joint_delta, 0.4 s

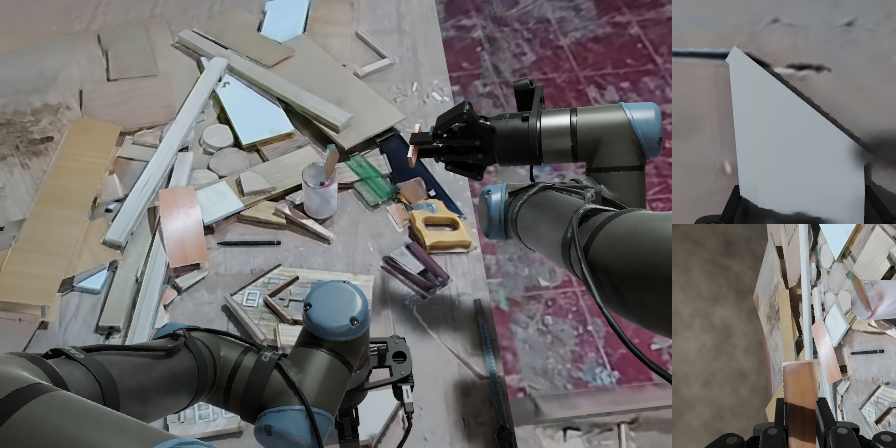R joints -87 -118 -102 -7 156 45, 641 -128 273, 25 92 -31, -9 -30 -95, 21. L joints -112 -98 -134 -36 88 62, 326 -16 17, 1 -7 -100, -99 -10 0, 72. Camera -113 3 990, 64 -1 -77, -1 -100 0

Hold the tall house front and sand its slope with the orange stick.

R500500500500500500479 L500489496513500500460
